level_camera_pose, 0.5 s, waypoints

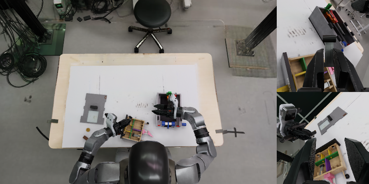R 91 935 214, -95 24 20, 31 61 73, 37. L -42 979 165, 78 35 53, 62 -58 -53, 10. Camera 1115, 1 95 31, 100 -1 0
R523734304405524520531561573037 L489745291578535553562442447010

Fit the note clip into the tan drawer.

R520735288401512493500555584038 L495741283593512535535440428000
